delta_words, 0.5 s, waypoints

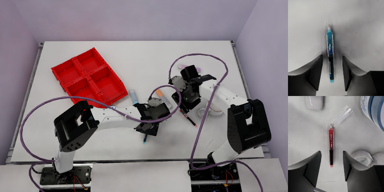R 201 902 459, -17 97 20, 76 0 65, 39. L 24 939 370, 10 92 39, 97 0 -25, 38. Camera 953, 1 86 51, 100 -1 0

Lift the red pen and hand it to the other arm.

R right 0 tipaway 0 close 1 L right 1 up 12 away 1 tipleft 1 close 38
